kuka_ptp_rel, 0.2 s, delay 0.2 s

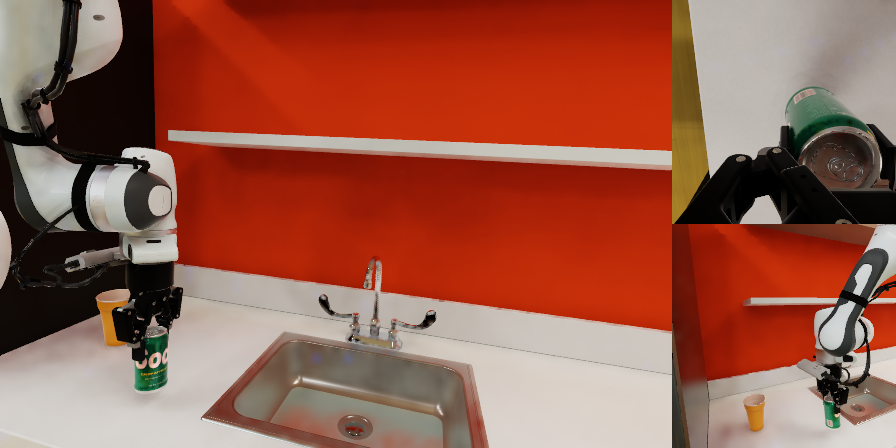R joints 10 5 6 -151 -3 153 104, 401 115 106, -3 0 -100, 100 3 -3, 57. Camera -91 -347 437, 95 26 -15, 27 -96 5

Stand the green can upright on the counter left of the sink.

PTP_REL {A1 0.09, A2 1.06, A3 -0.17, A4 0.14, A5 -0.35, A6 0.80, A7 0.24}
GRIP(17.6)
